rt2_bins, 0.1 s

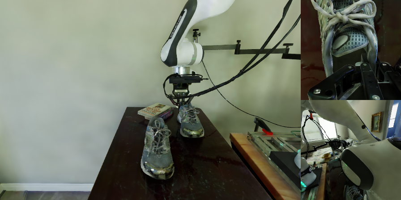R 368 -360 67, -6 15 -99, 100 -1 -6, 12. Camera 465 387 377, 8 -94 -33, -100 -8 0

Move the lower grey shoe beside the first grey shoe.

0 128 128 130 127 128 128 255
